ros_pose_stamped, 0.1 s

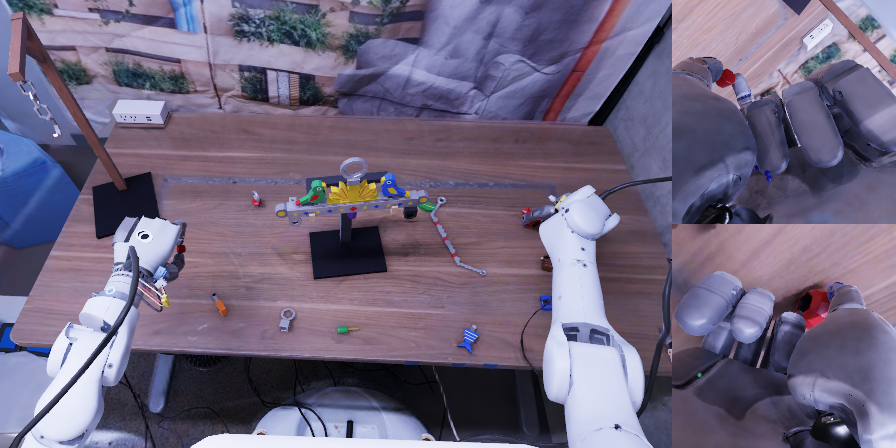R 679 -433 19, 14 38 -92, -35 88 31, 36, tips -51 -142 240, -49 -189 241, -19 -135 143, 4 -133 146, 21 -137 140. L 447 331 184, 39 29 -88, 87 21 45, 11, tips -75 156 213, -77 177 215, -35 141 113, -14 141 110, 7 145 107. Camera 30 10 881, 58 4 -81, 6 -100 0
right_pose: {position: {x: 0.6788, y: -0.4328, z: 0.0192}, orientation: {x: -0.162, y: 0.965, z: 0.179, w: 0.101}}
right_gripper: {position: 0.0364}
right_thumb: {thumb_x: -0.0512, thumb_y: -0.1419, thumb_z: 0.2402}
right_index: {index_x: -0.0489, index_y: -0.1890, index_z: 0.2406}
right_middle: {middle_x: -0.0188, middle_y: -0.1352, middle_z: 0.1433}
right_ring: {ring_x: 0.0043, ring_y: -0.1326, ring_z: 0.1461}
right_little: {little_x: 0.0212, little_y: -0.1368, little_z: 0.1397}
left_pose: {position: {x: 0.4474, y: 0.3309, z: 0.1844}, orientation: {x: 0.582, y: 0.774, z: 0.239, w: 0.070}}
left_gripper: {position: 0.0109}
left_thumb: {thumb_x: -0.0754, thumb_y: 0.1562, thumb_z: 0.2129}
left_index: {index_x: -0.0768, index_y: 0.1768, index_z: 0.2148}
left_middle: {middle_x: -0.0350, middle_y: 0.1415, middle_z: 0.1134}
left_ring: {ring_x: -0.0136, ring_y: 0.1413, ring_z: 0.1095}
left_little: {little_x: 0.0071, little_y: 0.1451, little_z: 0.1072}

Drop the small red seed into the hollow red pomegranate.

right_pose: {position: {x: 0.6798, y: -0.4330, z: 0.0207}, orientation: {x: -0.162, y: 0.965, z: 0.179, w: 0.102}}
right_gripper: {position: 0.0000}
right_index: {index_x: -0.0490, index_y: -0.1893, index_z: 0.2407}
right_middle: {middle_x: -0.0188, middle_y: -0.1351, middle_z: 0.1434}
right_ring: {ring_x: 0.0043, ring_y: -0.1326, ring_z: 0.1462}
left_gripper: {position: 0.0000}
left_thumb: {thumb_x: -0.0757, thumb_y: 0.1557, thumb_z: 0.2131}
left_index: {index_x: -0.0768, index_y: 0.1769, index_z: 0.2148}
left_little: {little_x: 0.0071, little_y: 0.1452, little_z: 0.1071}
